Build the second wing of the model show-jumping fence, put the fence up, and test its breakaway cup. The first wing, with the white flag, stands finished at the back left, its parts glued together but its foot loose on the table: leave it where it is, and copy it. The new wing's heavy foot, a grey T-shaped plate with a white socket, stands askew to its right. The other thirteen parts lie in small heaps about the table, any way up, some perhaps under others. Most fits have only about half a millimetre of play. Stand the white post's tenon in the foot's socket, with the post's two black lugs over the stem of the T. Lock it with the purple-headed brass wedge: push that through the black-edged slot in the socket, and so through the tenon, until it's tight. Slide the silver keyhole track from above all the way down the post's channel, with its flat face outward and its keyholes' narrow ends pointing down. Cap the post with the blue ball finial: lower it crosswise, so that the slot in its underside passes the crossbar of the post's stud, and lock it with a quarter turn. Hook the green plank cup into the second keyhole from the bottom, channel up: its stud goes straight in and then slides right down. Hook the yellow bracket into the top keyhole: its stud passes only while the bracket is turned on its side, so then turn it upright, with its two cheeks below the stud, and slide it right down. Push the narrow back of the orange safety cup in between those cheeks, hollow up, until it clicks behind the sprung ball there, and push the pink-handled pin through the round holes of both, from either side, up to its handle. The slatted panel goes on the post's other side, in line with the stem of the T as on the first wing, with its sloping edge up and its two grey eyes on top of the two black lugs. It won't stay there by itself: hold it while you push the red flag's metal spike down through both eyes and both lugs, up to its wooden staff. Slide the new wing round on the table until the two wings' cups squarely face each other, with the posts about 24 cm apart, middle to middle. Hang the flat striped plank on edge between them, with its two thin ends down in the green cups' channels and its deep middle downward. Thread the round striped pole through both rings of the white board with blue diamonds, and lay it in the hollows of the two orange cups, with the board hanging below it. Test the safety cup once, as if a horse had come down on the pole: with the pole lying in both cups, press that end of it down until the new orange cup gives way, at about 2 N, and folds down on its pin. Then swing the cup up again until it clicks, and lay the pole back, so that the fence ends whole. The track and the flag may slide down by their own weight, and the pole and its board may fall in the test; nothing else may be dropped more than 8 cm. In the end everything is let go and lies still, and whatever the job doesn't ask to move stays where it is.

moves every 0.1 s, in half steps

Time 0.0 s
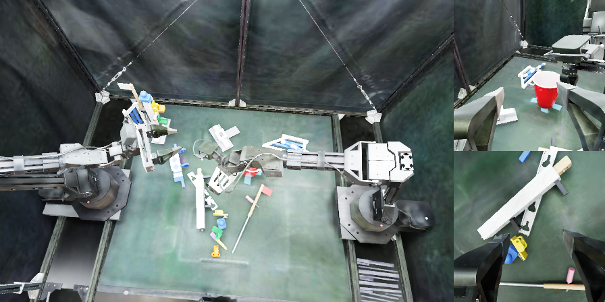C565 R491715319459591498552525581061 L466683345596506529529493405061

R504476498 L500480498
R508452495502502500500 L502462498500502502500
R527436486508506503500 L502452494498502504500
R538420475515508507500 L498458494499500510500
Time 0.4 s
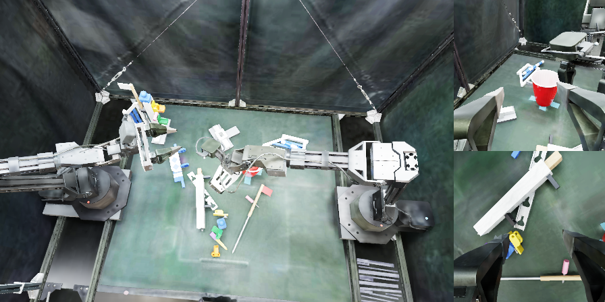C565 R495712320462592501556522580061 L465680344595511528529493405061

R550426464515506509500 L495468492499500510500
R557440454515504507500 L491474489497500512500
R563448457515506507500 L489478489495500514500
R561452462517506509500 L485482489495498514500
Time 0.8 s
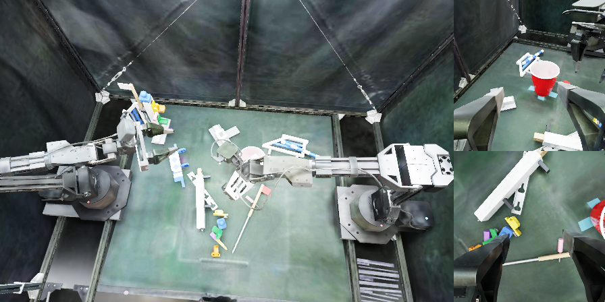C565 R505703314460591511560517578061 L463679342594521528530494405061

R561452462517504509500 L483482491495498514500
R563454457517502507500 L481480491495498514500
R561456462515502507500 L483480491497498514500
R562452464514504505500 L481476491495498514500
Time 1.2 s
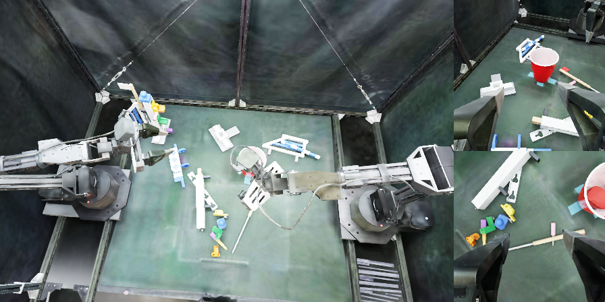C565 R516696308458588521563512577061 L460679340590533528531494405061

R564452467516506505500 L479476489495498516500
R562452470516506505500 L479474491495498514500
R562452470516504505500 L479472489495498516500
R562448472516506505500 L479468489495496516500
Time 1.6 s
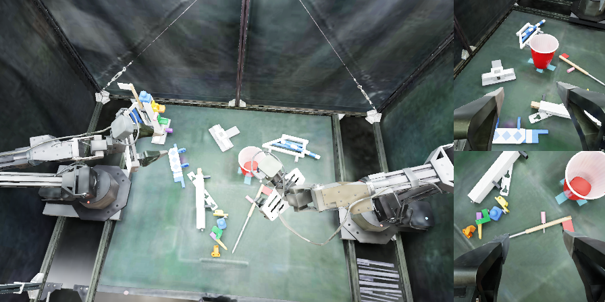C565 R527688303457585530567507574061 L456677338585545528533495406061

R558450474516506505500 L479466489495498516500
R558452474516506505500 L477462490497498516500
R560452474518506505500 L475466494495496518500
R558454472518506505500 L477468488495498518500
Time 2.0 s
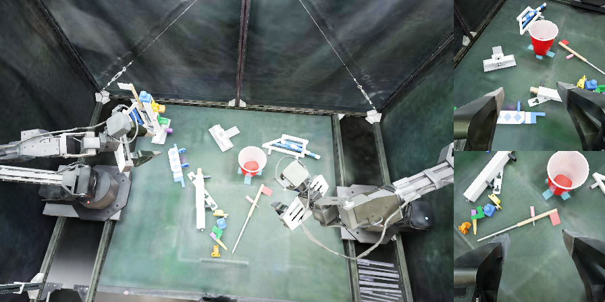C565 R538679299456581540570503571061 L452674336579555527534497406061

R558452476517508507500 L475468490493496519500
R557452480517508507500 L475466490493496519500
R553454482517508507500 L475468492495496518500
R537468485512506505500 L484476495497496512500
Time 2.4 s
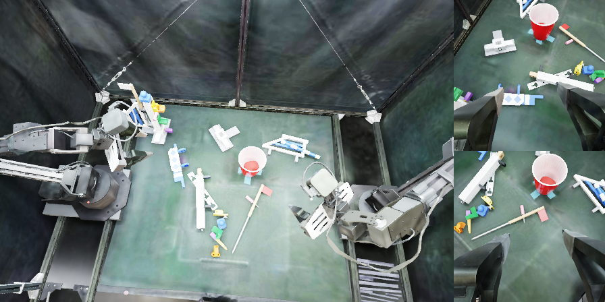C565 R548672296456576548574500568061 L447670333571566526536498407061

R527472490510504505500 L483474493497496514500
R524472492509504507500 L483472493495496516500
R522472492509504507500 L481470493495498516500
R518476493507504508500 L484476495495498512500
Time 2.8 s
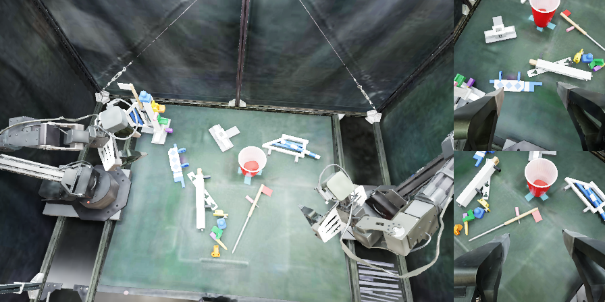C565 R553668295456572553576499565061 L444668332563574524537499407061

R510480493506502506500 L490478497497498508500
R504486494 L492480497498498506500
R498490494 L492480495499498508500
R493494492 L490480495499498508500
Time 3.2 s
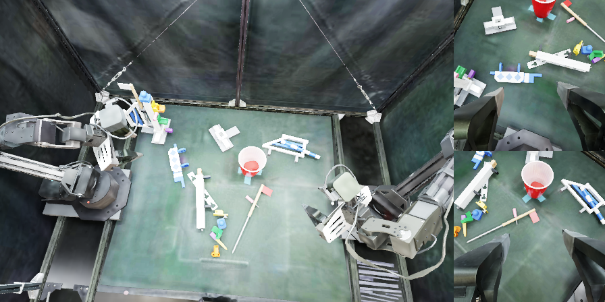C565 R555667295456571554576498565061 L441666330558578523537500407061

R493494492 L490480497499498508500
R493494492 L490480499498496506500
R493492492 L496484500
R493496492 L500488500
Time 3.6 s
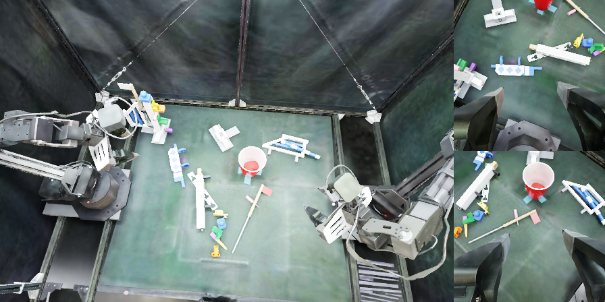C565 R554666295455571554576499565061 L439665330555581523537501407061

R496498496 L502490504
L502488502
L502490502
L502490504
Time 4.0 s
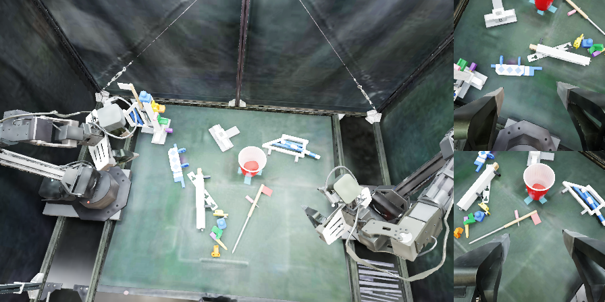C565 R554666294454570555576499565061 L439664330555580523537501407061

L502494504
L502496502
hold
hold
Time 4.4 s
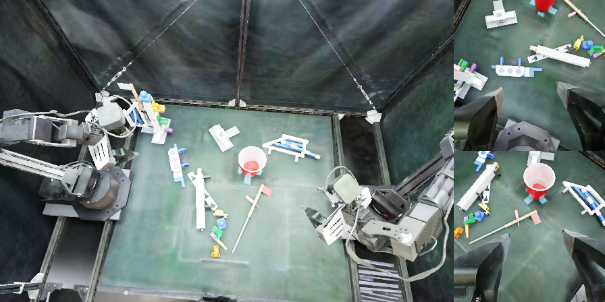C565 R554666294454570555576499565061 L440664330555580523538501408061

hold
hold
R500482496 L498480494498498502500
R499462492500500498500 L495460488498494504500
R483486509 L511468481497488508481
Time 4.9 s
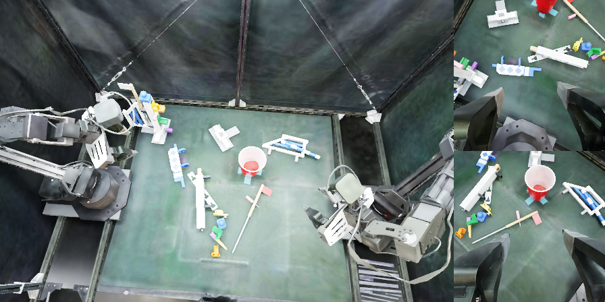C565 R553663293454570554576499565061 L440660329553581524541500409057

R464520529498498494500 L529488478495482512481
R451540548 L538502477495478514489
R469536540500502494500 L525502486497484510500
R473542542 L525506484499486508500
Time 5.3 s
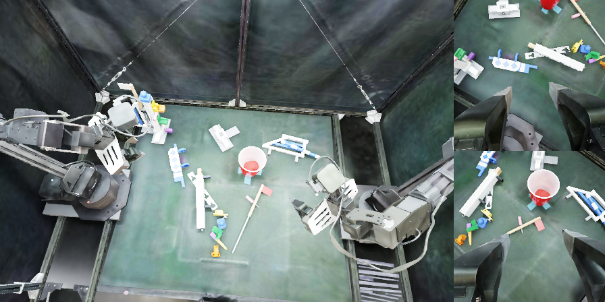C565 R546666299455572553576499565061 L445659325544585528552501414042

R471550546498500494500 L533512482499480508500
R466558561498502494500 L540518477499476510500
R479544546498504494500 L527512484501484508500
R481546543498502494500 L525514482502484506500
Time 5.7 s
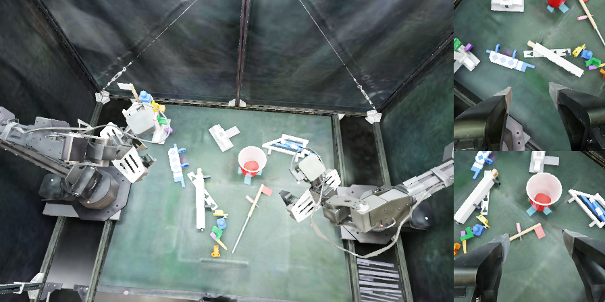C565 R541673306456573552576499565061 L452662322536588532562504422042

R477550550498500494500 L531518478502480506500
R472558564496502494500 L538522471503476508500
R483542549 L525514480502484506500
R483542547 L525514482504482504500
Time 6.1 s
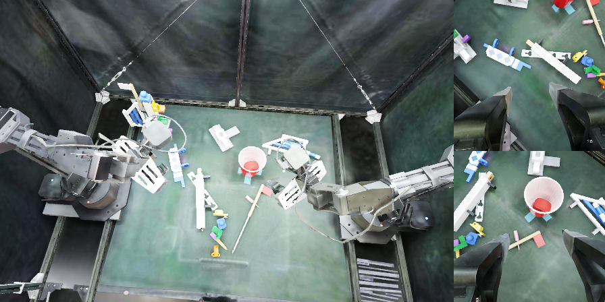C565 R536680315458575551577499564061 L458667317527588538571508430042

R475546550496500496500 L528520476504478502500
R470554564496502494500 L534528470506476504500
R483540549496504496500 L521516478504484502500
R483536547496502496500 L521520478506484502500
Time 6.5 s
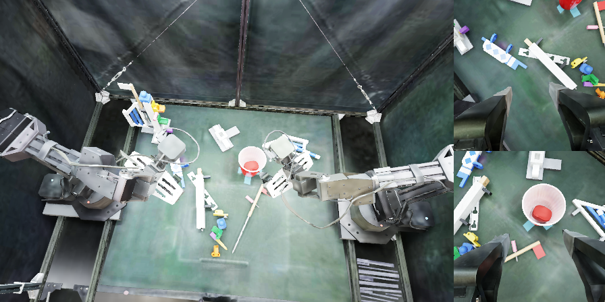C565 R531686323459576550577499564061 L464672313520588544580511441042

R476540552496500496500 L524524474508480499500
R468546564496502496500 L530534468510476501500
R477528548 L518518477508484499500
R475522548496502500500 L514522477508484499500
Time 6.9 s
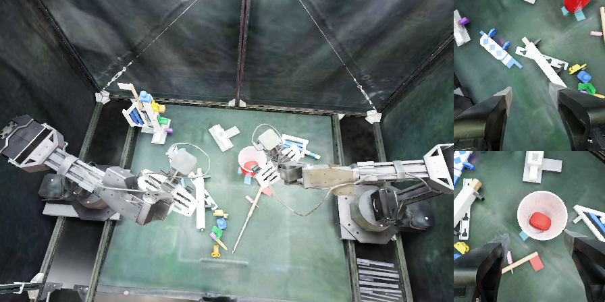C565 R526694331462578549577498564061 L469679307513585551586515452042

R468524552494502500500 L518526473512480495500
R463532567494504500500 L524536466514476495500
R475518550496504502500 L512520475510486497500
R475518548496502502500 L512524477510486497500
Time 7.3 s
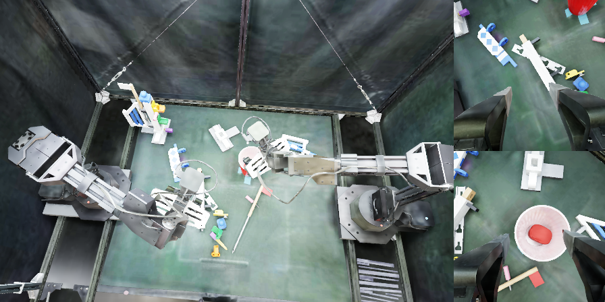C565 R521699340463580547577498564061 L473686302508581558591518463042

R468522552496502502500 L514528475512482493500
R461528567494504502500 L516540467516478493500
R476516552496504502500 L508522475512488495500
R475516550 L506524477514488493500
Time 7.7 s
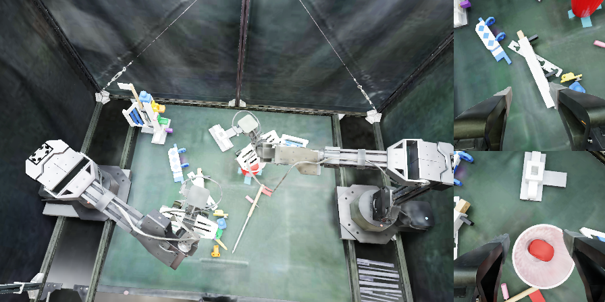C565 R515705348465581546577498563061 L476694297503576565595518475042

R468520552496502502500 L506530475515484489500
R465526567496504502500 L510542469517482489500
R478514554496504504500 L504522478512488493500
R485508545496504504500 L502524478513488491500
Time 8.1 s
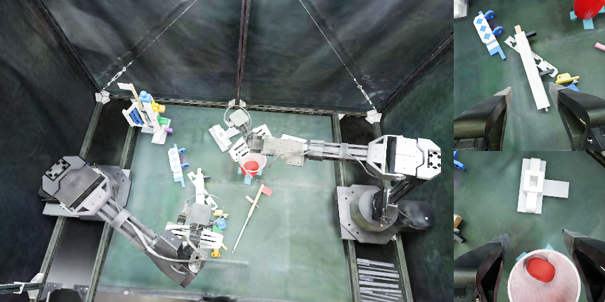C565 R510712356466583545578498563061 L478703292500569572598515485042

R483508541496502504500 L502536476517484487500
R481508545498502506500 L502544472519486485500
R490500533498504506500 L500546470519488485500
R495488520500504506500 L500548474521488482500
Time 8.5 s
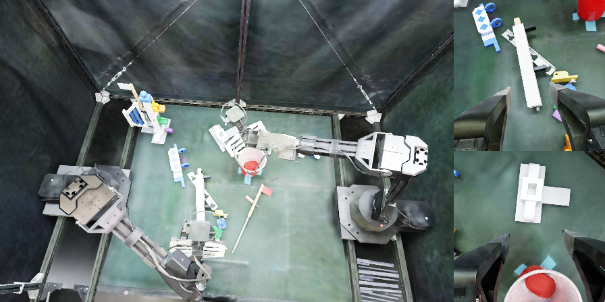C565 R508715361467583544578498562061 L479715287499560580600508495042

R499484512 L498548476521488482500
R499480508 L495548482519490483500
R503482508 L495544488517492483500
R503482508 L494536494513494485500
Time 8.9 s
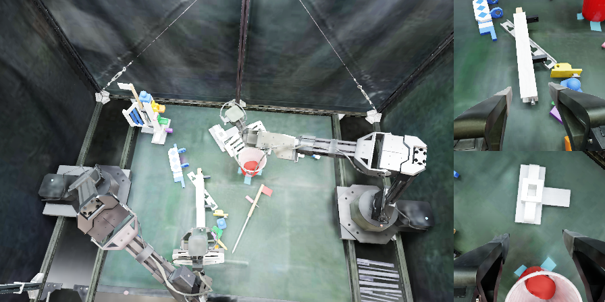C565 R508716362467583544578498562061 L479727285499550587600499502042

R501482508 L496526496511494487500
R500482506 L498510494505496492500
R500484504 L498500502504498494500
R498486502 L497494510
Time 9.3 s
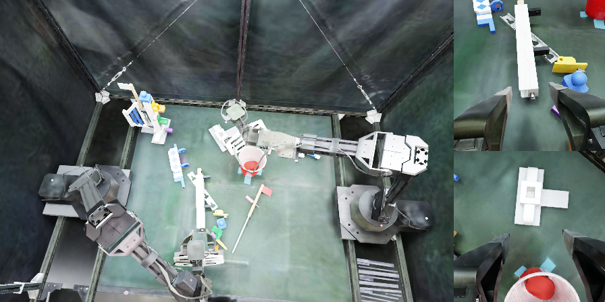C565 R508714362466583545579499562061 L479734285499546589600495504042

R500494500 L497494510
L493494515
L493492515
L491494517
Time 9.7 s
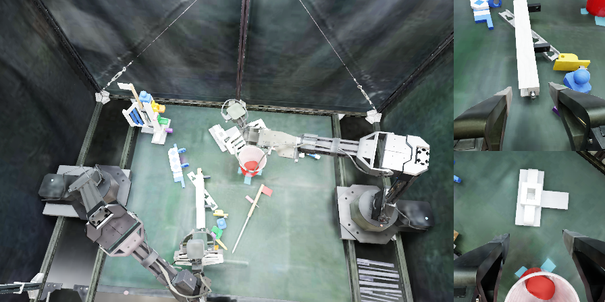C565 R508713362465582545579500562061 L479736286500546589600494503042

L495492516
L495490516
L495486514
L497480512
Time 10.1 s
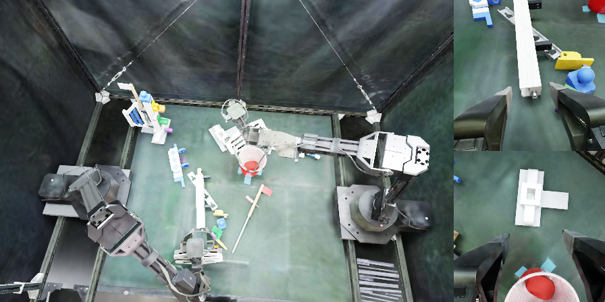C565 R508713363465582545579500562061 L478738286501546589600494502042

L497480510
L497478512
L499480508
L500478502
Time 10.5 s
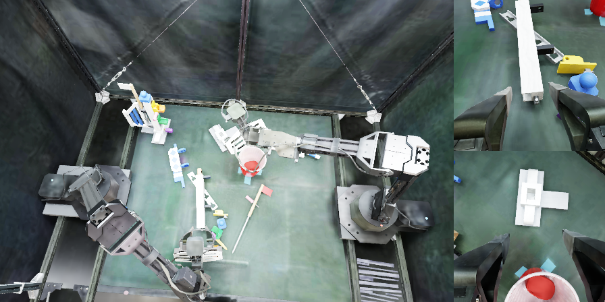C565 R508713362465582545579500562061 L478737288499545589600495503042

L502484500
L500492500
hold
hold
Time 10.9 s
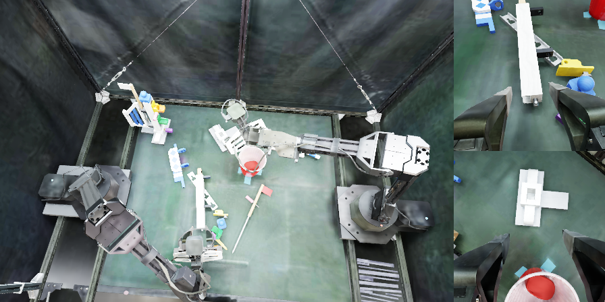C565 R508713363465582545579500562061 L478736288500546589600494504042

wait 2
L501506510500500498500
L501510520
L502518534
L503520542
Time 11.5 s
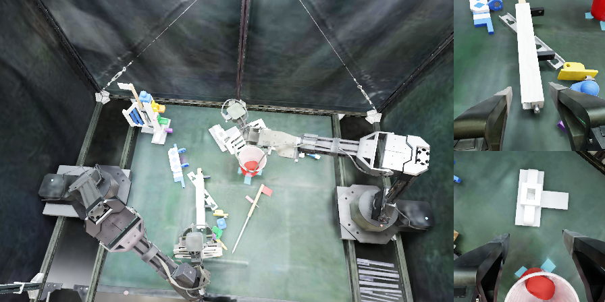C565 R508713363465582545579500562061 L478737292500546589600493504042

L501522544
L501524542500500498500
L500520534
L500514526
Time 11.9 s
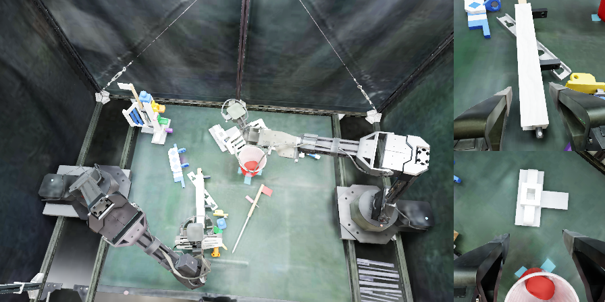C565 R508713363465582545579500562061 L478741298500546589600492504042

L501510512
L502506506
L502506502
L500508502
L498508502
L498506502
L500506502
L500506502
L498506502
L498506502500498500493
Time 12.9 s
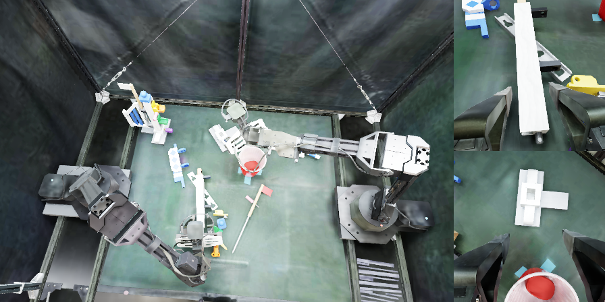C565 R508713363465582545579500562061 L478742299500546589600492504041

L500506500500500500493
L498504502
L498504502
L500504500
hold
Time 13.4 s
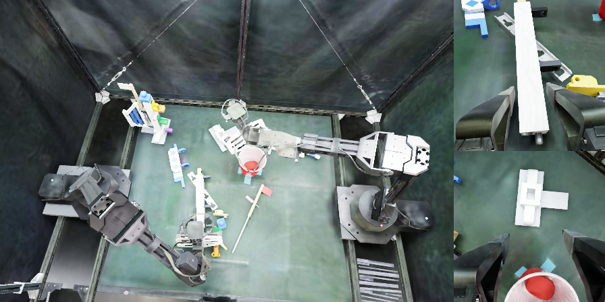C565 R508713363465582545579500562061 L478742299500546589600492504036

hold
hold
hold
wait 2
L500498500500500500464
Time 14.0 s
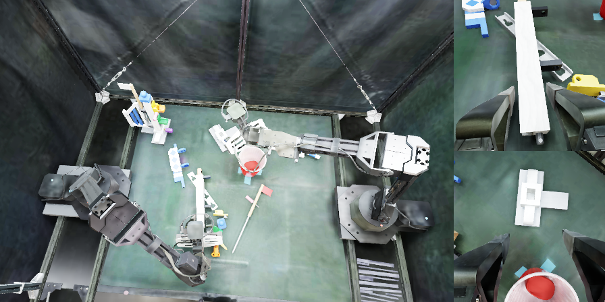C565 R508713363465582545579500562061 L478742299500546589600492504030

L500500500500500500464
L500500498500500500476
L500500500500500500476
L500500500500500500475
L498494498
L498488500
L500472496
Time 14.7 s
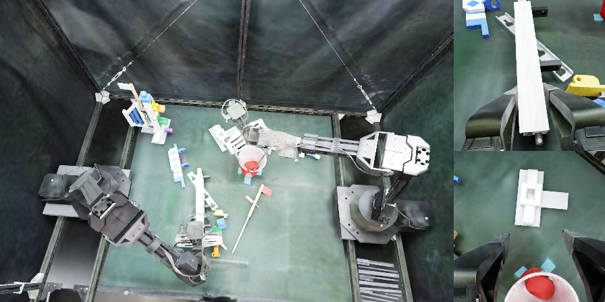C565 R508713363465582545579500562061 L478742300500545589600492504025

L499458492
L501448488
L503442482
L505456484
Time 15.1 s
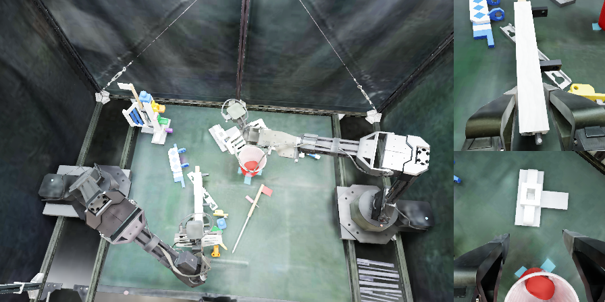C565 R508713363465582545579500562061 L477736299498544590600493505025

L505470486
L505482488
L505484488
L507482487496504498490
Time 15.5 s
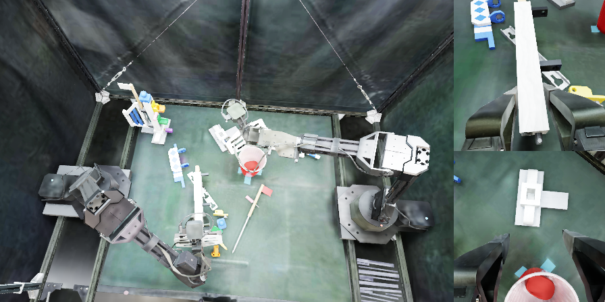C565 R508713363465582545579500562061 L477735299498545590600493506025

L505482488
L503486490
L502494494
L502498496
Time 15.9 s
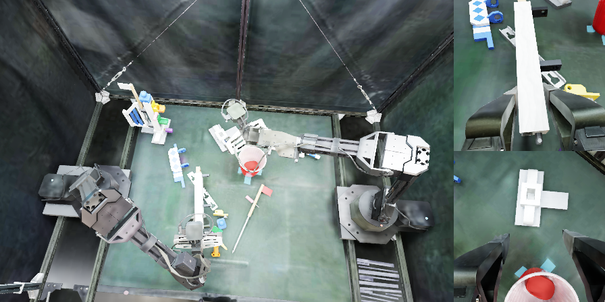C565 R508713363465582545579500562061 L478733298500546589600493504025

hold
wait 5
L504472494502502500490
L505446486
L504408476504504498490
